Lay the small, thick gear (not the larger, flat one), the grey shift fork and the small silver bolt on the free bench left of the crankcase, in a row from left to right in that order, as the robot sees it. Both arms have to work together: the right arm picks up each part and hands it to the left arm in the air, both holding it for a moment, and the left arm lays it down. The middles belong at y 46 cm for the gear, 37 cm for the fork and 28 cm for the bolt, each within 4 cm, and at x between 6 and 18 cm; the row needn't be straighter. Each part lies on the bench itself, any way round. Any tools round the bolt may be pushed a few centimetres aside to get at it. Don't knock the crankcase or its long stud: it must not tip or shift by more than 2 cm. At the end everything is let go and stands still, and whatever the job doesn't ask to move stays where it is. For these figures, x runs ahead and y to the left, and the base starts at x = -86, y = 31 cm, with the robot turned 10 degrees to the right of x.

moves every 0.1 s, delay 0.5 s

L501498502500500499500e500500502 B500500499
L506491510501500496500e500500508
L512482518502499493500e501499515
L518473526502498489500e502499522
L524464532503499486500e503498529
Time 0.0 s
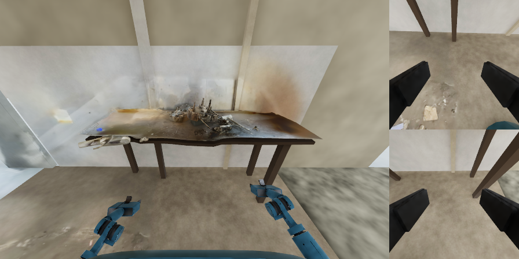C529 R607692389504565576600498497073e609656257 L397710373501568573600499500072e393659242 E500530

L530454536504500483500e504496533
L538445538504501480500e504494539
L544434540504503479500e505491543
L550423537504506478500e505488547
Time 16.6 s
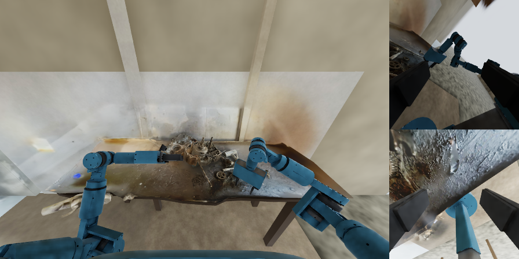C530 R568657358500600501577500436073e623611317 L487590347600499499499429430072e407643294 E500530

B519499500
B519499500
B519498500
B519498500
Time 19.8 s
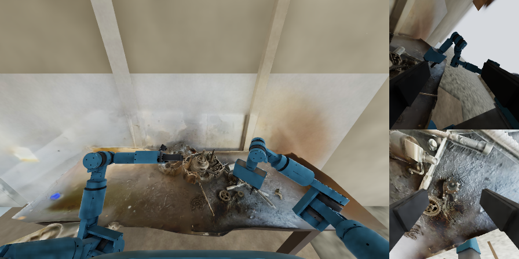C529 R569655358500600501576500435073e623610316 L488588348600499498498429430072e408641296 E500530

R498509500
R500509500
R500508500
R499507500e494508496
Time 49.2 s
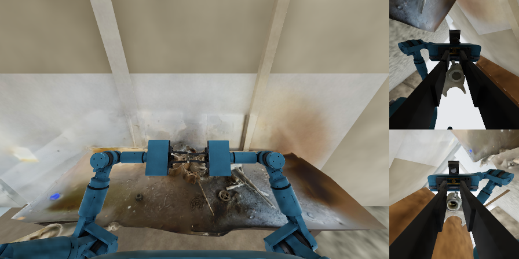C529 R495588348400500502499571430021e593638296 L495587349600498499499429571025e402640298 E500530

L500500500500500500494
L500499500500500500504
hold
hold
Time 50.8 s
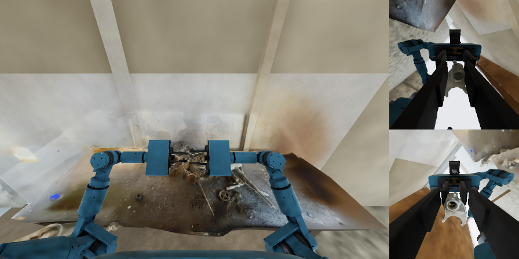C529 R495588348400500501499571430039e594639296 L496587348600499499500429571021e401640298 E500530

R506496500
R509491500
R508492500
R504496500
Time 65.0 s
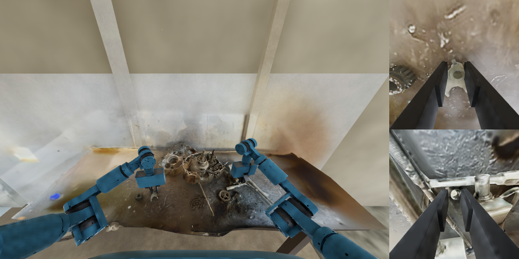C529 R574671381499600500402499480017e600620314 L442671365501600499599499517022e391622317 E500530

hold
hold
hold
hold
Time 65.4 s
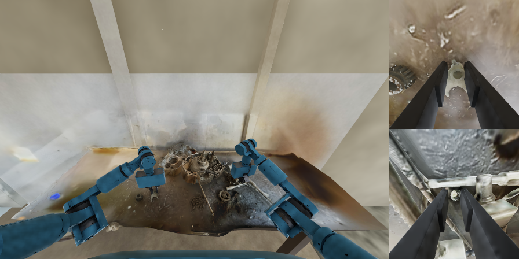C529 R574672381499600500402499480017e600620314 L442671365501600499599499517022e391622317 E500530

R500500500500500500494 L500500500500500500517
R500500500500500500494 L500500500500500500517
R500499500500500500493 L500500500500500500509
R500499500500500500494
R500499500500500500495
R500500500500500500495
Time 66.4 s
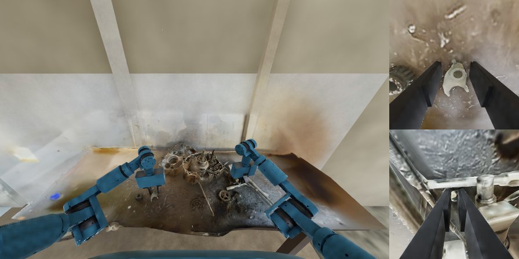C529 R574672381499600500402499480009e600620314 L442672365501600499599499517038e391622317 E500530

R499489501 L500493500
R500489499 L500494500
R500487498 L501493500
R500486498500499500500 L500492501
R500486498 L500492501
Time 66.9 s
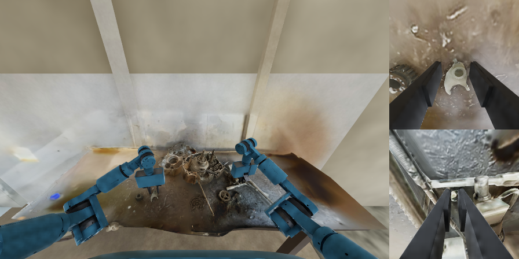C529 R574669380500600499402500479009e600619315 L442670364500600499599500517038e391621317 E500530

R500486498500498500500 L500492500
R500488498 L500494500
R500490495500494500500 L501492500500500499494
R500490492500489500500 L501490500500500499494
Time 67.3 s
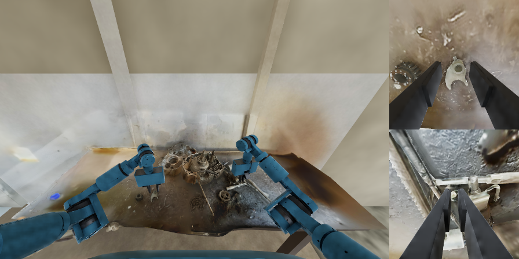C529 R574664380500600499402500478009e600617316 L442667364500600499599500517038e391620318 E500530

R501492493500490500500 L500491501501500500489
R501493492500491500500 L500495501501500500489
R501493489500490500500 L500499500500500500491
R500493489501490500500 L500500500500500500495
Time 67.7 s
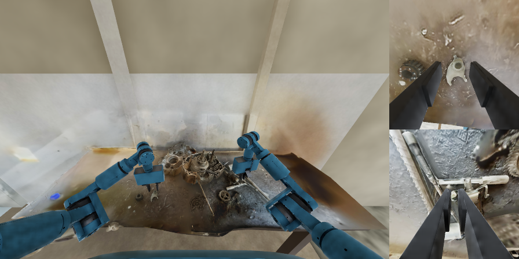C529 R574659378500600499404499473009e601616317 L442664364501600499599499517034e391619319 E500530

R500496495501494500500
R500497495500495500500
R501495492500493500500
R501495493500492500500
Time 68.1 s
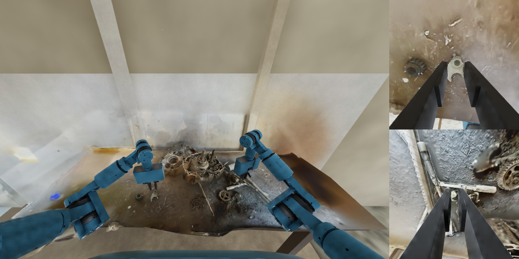C529 R574655374500600499409499458009e602616316 L442662364501600499599499517019e391618319 E500530

R501496493500493500500e497503498
R500497495500496500500e495503498
R498497496500496501500
R500496495500495500500
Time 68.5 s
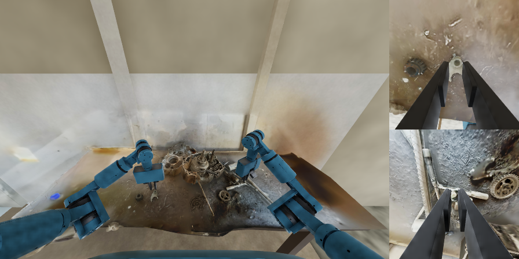C529 R574653371500600500414500449009e604618315 L442662364501600499599499517018e391618319 E500530

R500496495500495500500
R500497496500496500500
R500497496500496500500
R500497497500496500500
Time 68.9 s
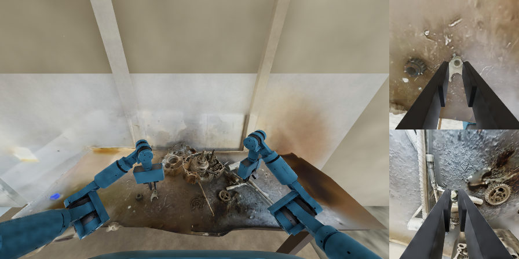C529 R574652369500600500419500441009e604619315 L442662364501600499599499517018e391618319 E500530

R501498497500497500500
R500498497500497500500
R500498498e495502499
R500498499e495502499
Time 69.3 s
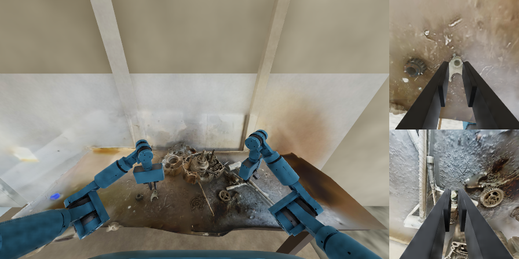C529 R574650366500600500423500436009e604619314 L442662364501600499599499517018e391618319 E500530

R499499498500498500500
R500498498
R500498498500498500500
R500498498
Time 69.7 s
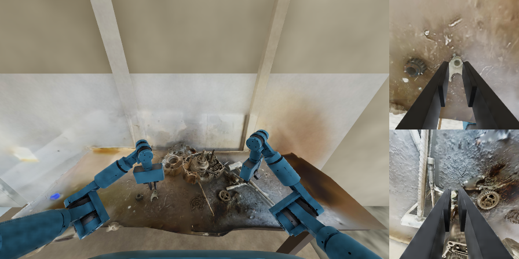C529 R575650365500600500426500433009e604619314 L442662364501600499599499517018e391618319 E500530

R500498498500498500500
R500499498
R500499498500498500500
R500498498
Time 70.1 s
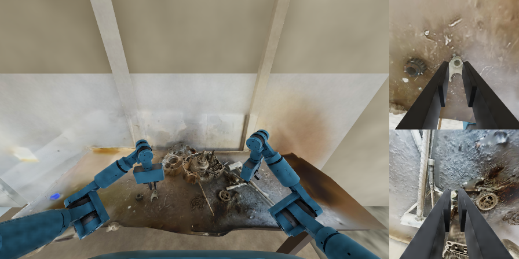C529 R575649365500600500428500431009e604620314 L442662364501600499599499517018e391618319 E500530

R500498498500498500500
R500498498
R501498498500498500500
hold
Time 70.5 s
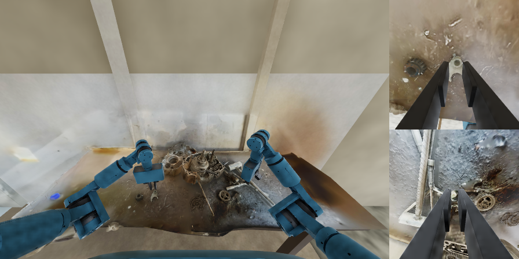C529 R575649364500600500430500429009e604620314 L442662364501600499599499517018e391618319 E500530

hold
hold
hold
L512498496499499495500e503502499
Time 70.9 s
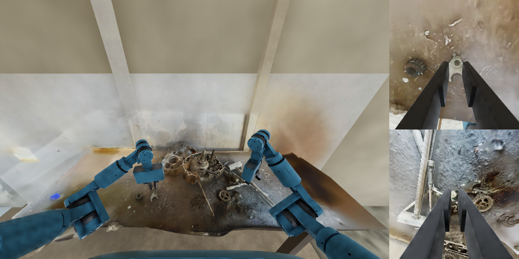C529 R575648363500600500432500427009e604620314 L442662364501600499599499517018e391618319 E500530

L544492488496495481500e507510493
L579476479493490464500e513520486
L598450473489487451500e517528478
L594420473485484445500e521532473
L573394477481483442500e524533468
L541384484480485445500e523530467
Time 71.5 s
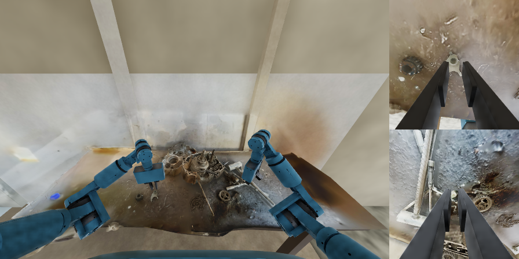C529 R575648363500600500432500426009e604620314 L451660362514599497597487520018e393621317 E500530

L511390491481487452500e521525469
L491415494486491463500e517519474
L487451498492494478500e511512483
L494483500497498492500e504504493
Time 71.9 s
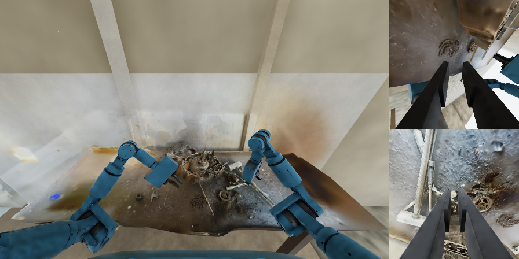C529 R575648363500600500432500426009e604620314 L490626351583554491551430550018e401632307 E500530

L499498500
hold
hold
hold
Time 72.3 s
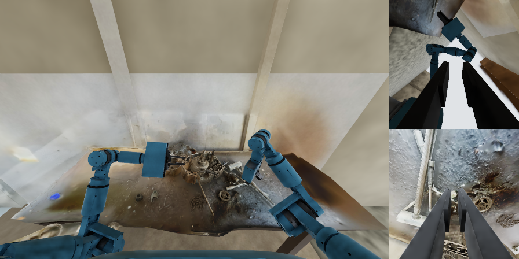C529 R575648363500600500432500426009e604620314 L490589349600500499500429570018e408641297 E500530

R496500501500499501500e500500500
R488502501501494505500e499502499
R476503501502489509500e498505496
R465503501503484512500e496505496
R455501500504480516500e495507494
R447497498506478519500e495509493
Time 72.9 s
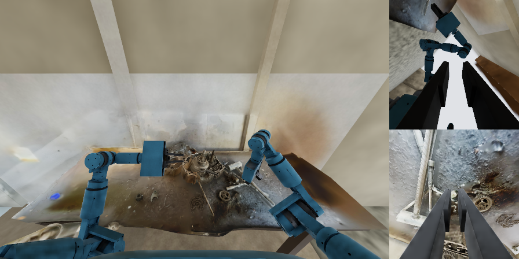C529 R574648363500600500433499426009e604620313 L490589349600499499500429571018e408642296 E500530

R440492495509475521500e494510492
R436485492511474524500e493511491
R435477490512475525500e493511490
R436470488515476527500e493511490
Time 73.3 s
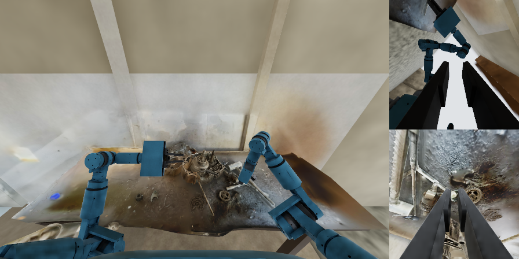C529 R560649363481598502454493412009e603623312 L490589349600499499500429571018e408642296 E500530

R439462486517478528500e493512488
R445455484518481528500e492511488
R452449485519483528500e492511488
R461447485518487527500e492510489
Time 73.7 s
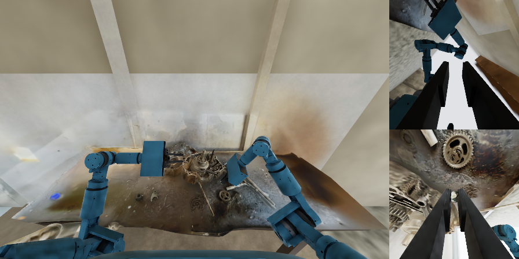C529 R531643361446584504494500400009e600628308 L490589349600499499500429571018e408642296 E500530

R470447487518491525500e493510489
R478448488516493524500e494509489
R485451491514496522500e494507491
R492458494512498518500e495506491
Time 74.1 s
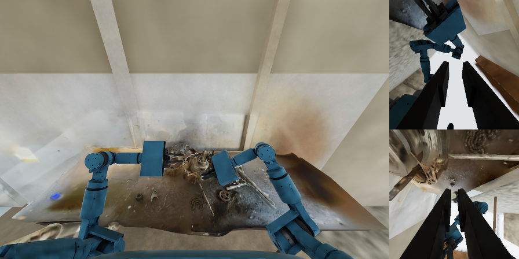C529 R507623354415552502518533407009e597633303 L490589349600499499500429571018e408642296 E500530

R496467495510499514500e496504494
R498475497507500510500e497504495
R499486498504500505500e498502497
R500495499e500501498
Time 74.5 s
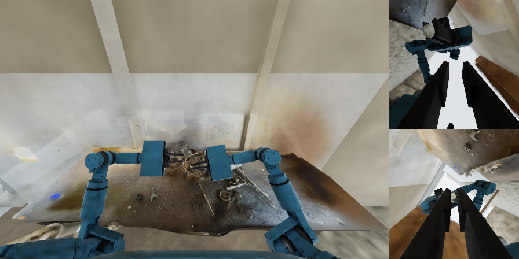C529 R496600350401517501510561421009e595636299 L490589349600499499500429571018e408642296 E500530

hold
hold
hold
hold
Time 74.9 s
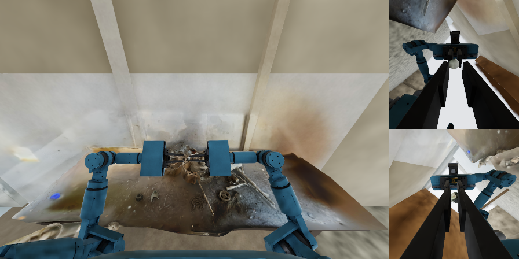C529 R495589348400501501500571429009e593638297 L490589349600499499500429571018e408642296 E500530

L503499500
L505498499
L504498499
L504498499e487499502
L504499500e484499503
L503501499
L503499499
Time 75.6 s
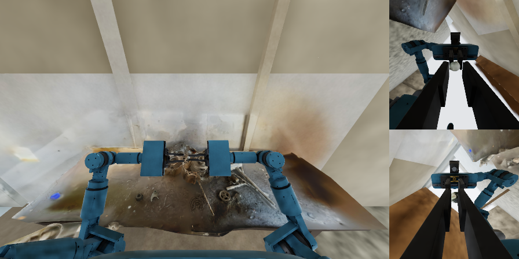C529 R495588348400501501500571429009e593638296 L491588349600498499499429571018e408641296 E500530

L503499500
L502499500e490498502
L502499500e488498503
L502500499
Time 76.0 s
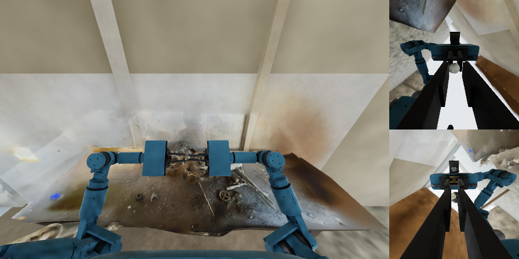C529 R495588348400501501500571429009e593638296 L492588348600498499499429570018e405641296 E500530

L502499499
L502499500
L503499500
L503499499e493498502
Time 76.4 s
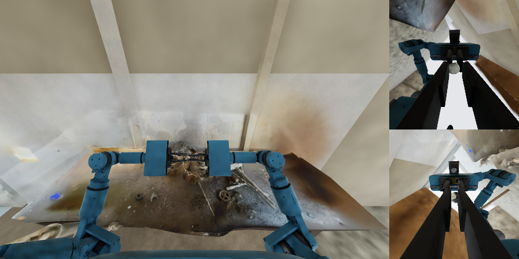C529 R495588348400501501500571429009e593638296 L493588348600498499499429571018e404641297 E500530

L502499499e491498502
L502500499
L502499500
L502499500
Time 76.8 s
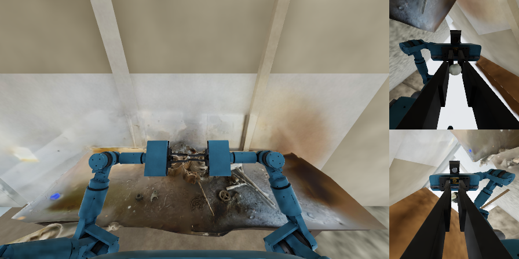C529 R495588348400501501500571429009e593638296 L494588348600498499499429571018e403641297 E500530

L501499500500500500494
L500499499500500500494
L500499500500500500493
L500500500499500500494
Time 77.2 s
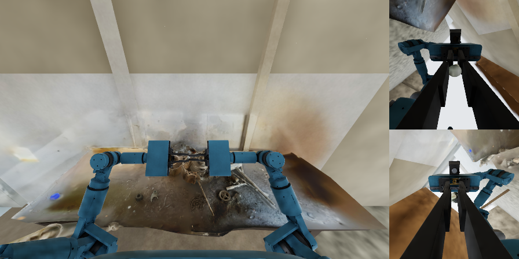C529 R495588348400501501500571429009e593638296 L495588348600498499499429571018e402641297 E500530

L500500500499500500495
L500500500500500500495
L500499500500500500495
L500499500500500500504
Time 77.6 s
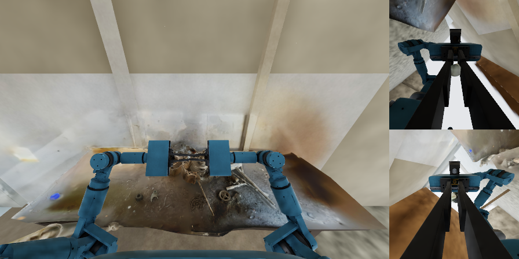C529 R495588348400501501500571429009e593638296 L495587348600498499499429571009e402641297 E500530

hold
hold
hold
R500499500500500500519
R500499500500500500519
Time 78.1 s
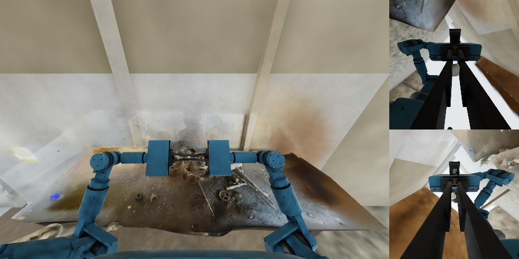C529 R495588348400501501500571429009e593638296 L495587348600498499499429571009e402641297 E500530

R500500500500500500510
hold
hold
hold
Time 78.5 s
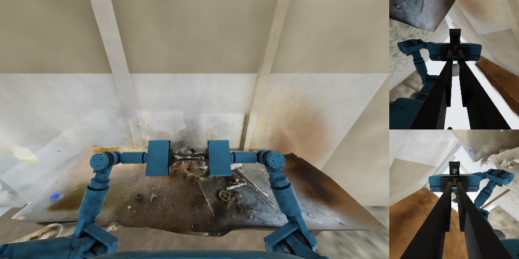C529 R495588348400501501500571429016e593638296 L495587348600498499499429571009e402641297 E500530

R502499500
R505500500
R505500500
R505499500e514499502
R505499500e516498502
R504501501
R506496501
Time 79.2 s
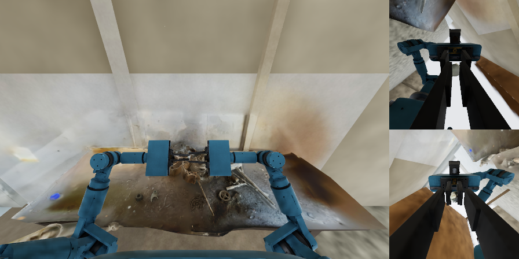C529 R496588348400500501500571429027e594638296 L495587348600498499499429571009e402641297 E500530

R509491500
R508492500
R504496500e508498502
Re506499501
